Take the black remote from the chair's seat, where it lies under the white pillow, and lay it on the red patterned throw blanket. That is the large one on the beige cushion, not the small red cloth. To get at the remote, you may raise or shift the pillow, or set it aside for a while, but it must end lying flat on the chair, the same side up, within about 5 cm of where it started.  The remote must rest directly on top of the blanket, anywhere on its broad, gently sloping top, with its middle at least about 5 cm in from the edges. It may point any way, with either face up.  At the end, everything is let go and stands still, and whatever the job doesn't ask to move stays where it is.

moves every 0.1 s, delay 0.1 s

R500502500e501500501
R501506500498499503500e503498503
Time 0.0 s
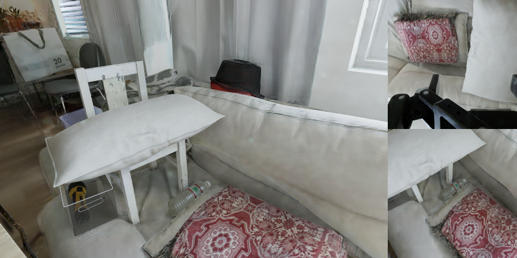C528 R423470378528596495435523572089e372412266

R501514500497497507500e507496508
R502522500495495512500e513494513
R502531500493493517500e519492519
R502539500492491522500e524490524
R500545500492490527500e529489530
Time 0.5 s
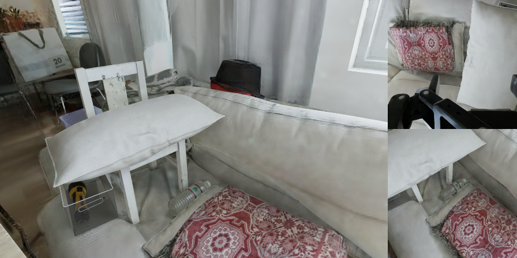C528 R423477377519598491430520568089e375411270

R498550500492489531500e534489535
R497553499493489534500e538491539
R496555498494489537500e542492542
R494556497496489539500e545495545
R492557497499490541500e548499548
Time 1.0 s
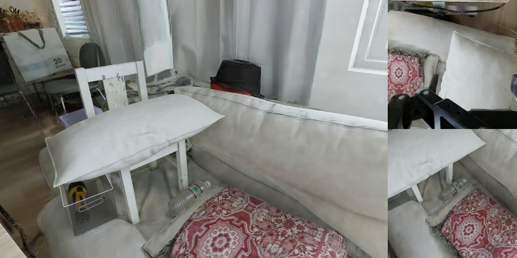C528 R423497376483597482418496557089e387408281

R491556497502491542500e550503549
R491556497505493542500e552507550
R492555497508496542500e554512551
R493554498511499541500e555517551
R494553499514502539500e554522550
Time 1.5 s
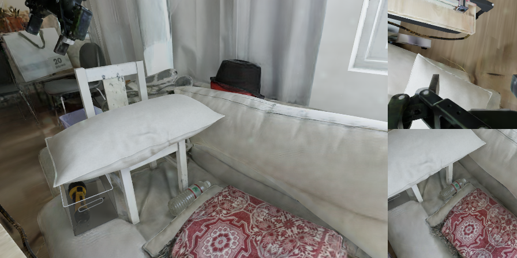C528 R420520374439577482426453548089e404409298

R496553499516506536500e554527548
R500553498518509533500e553532546
R505553496519512529500e552536543
R508553494520515525500e550539540
R511554492520517520500e547542536
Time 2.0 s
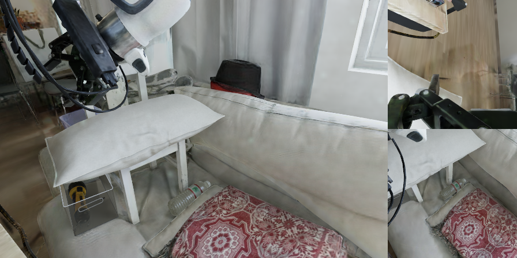C528 R419542371412547501457419540089e423419315

R514554490519519516500e544544533
R516554487518520512500e541545529
R517553484517520508500e537545526
R518552481515520504500e534545522
R518549479514519500500e530543519
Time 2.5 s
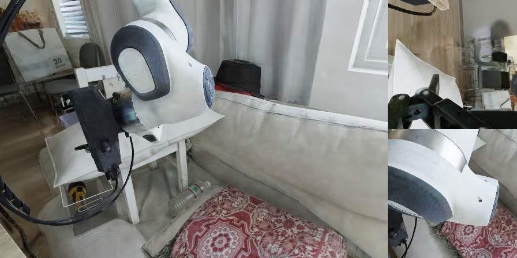C528 R424563365409529531479406528089e438434326

R518546478512518498500e526540515
R517541478510516496500e522537512
R516536479509514495500e519534510
R514531480507512495500e515529508
R512524483506510495500e512524506
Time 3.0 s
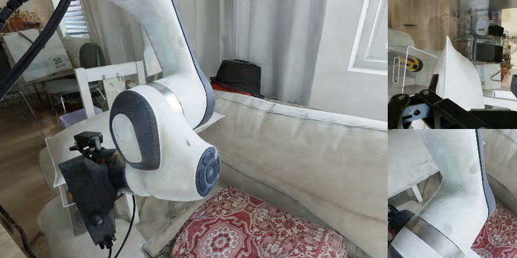C528 R429580356418528550480404521089e447448331

R510518487505508496500e509519504
R508510493504506497500e506512502
R507503498503505499500e504506500
R506499502503503499500
R506497504503503500500
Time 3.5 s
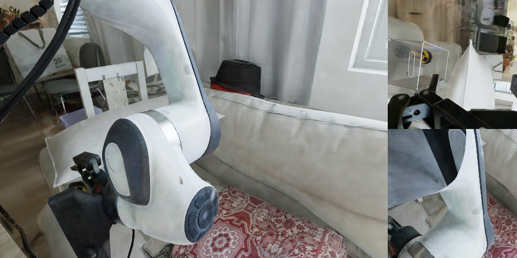C528 R431588350423530557477405519089e450455333

R506496504503503500500
R506496504502503500500
R505497502
R504498501
R502499501
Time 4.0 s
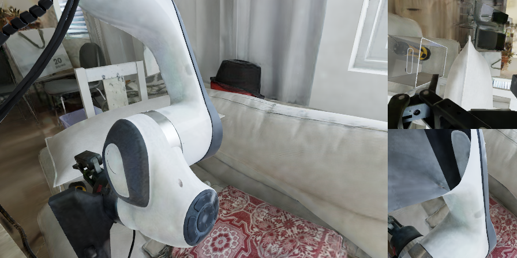C528 R432588351425529559478404518089e450455333

hold
hold
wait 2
R495506514504505503500
R491511527507510507500
R490513525507509507500
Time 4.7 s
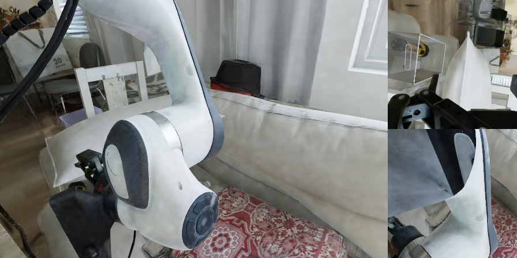C528 R432587353427527562479404517089e451456333

R487518528509511509500
R487520532510513510500
R490517527509511509500
R487516528507509507500
R485514529505507506500
